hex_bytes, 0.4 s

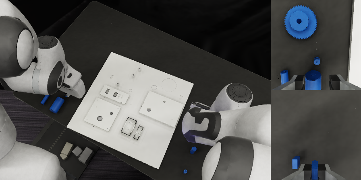R 279 958 330, 0 100 0, 91 0 -42, 8. L -285 975 483, -5 99 -11, 91 0 -41, 33. Camera 1035, 0 89 45, 100 0 0

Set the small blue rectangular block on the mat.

7D7942A0C800800800FFF800800800800800800941
